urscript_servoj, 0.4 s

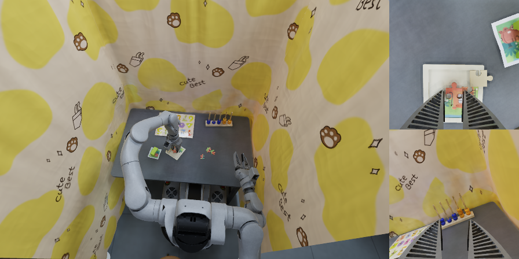R joints -141 -3 23 -153 44 -24 7, 426 -262 212, 97 16 -17, 7 -91 -41, 47. L joints -17 25 129 -71 50 -61 -15, 524 169 22, 1 0 -100, 49 87 0, 31. Camera -159 3 1384, 54 2 -84, 8 -100 2
servoj([-2.4608, -0.0528, 0.3971, -2.6772, 0.7646, -0.4143, 0.1305]) # right
rq_move(155) # right
servoj([-0.2989, 0.4294, 2.2479, -1.2437, 0.8762, -1.0633, -0.2618]) # left
rq_move(188) # left

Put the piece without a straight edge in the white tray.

rq_move(154) # right
servoj([-0.2961, 0.3806, 2.2402, -1.1602, 0.9075, -1.1105, -0.1983]) # left
rq_move(227) # left
